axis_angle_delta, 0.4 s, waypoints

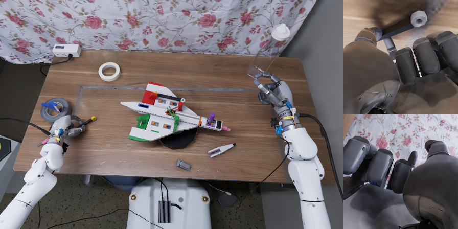R 594 -302 334, 44 89 12, -87 40 28, 21, tips -37 -152 231, -34 -179 232, -13 -144 135, 8 -147 132, 28 -154 129. L 526 438 18, 27 -27 -93, 74 67 2, 7, tips -54 157 221, -55 172 222, -25 147 126, -5 154 128, 13 161 121. Camera 149 4 947, 43 0 -90, 2 -100 1

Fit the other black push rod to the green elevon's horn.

right position: 0.0 0.0 0.0; gripper: 2.3; thumb: 0.0 -0.1 0.0; index: 0.0 0.0 0.0; ring: 0.0 0.0 0.0
left position: 0.2 -0.1 3.9; rotation: 0.05 -0.88 -0.48 0.5; gripper: 0.0; thumb: 0.0 0.0 0.0; index: 0.0 0.0 0.0
